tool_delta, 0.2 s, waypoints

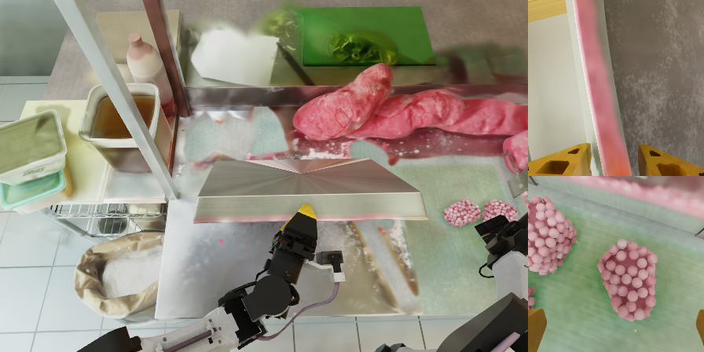R 558 767 193, 59 78 22, 35 -1 -94, 94. L 73 606 226, 35 -7 93, -17 98 13, 29. Camera 851, -1 89 45, 100 1 0

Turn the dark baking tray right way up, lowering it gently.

R500500500500500500500 L491462509515501492499
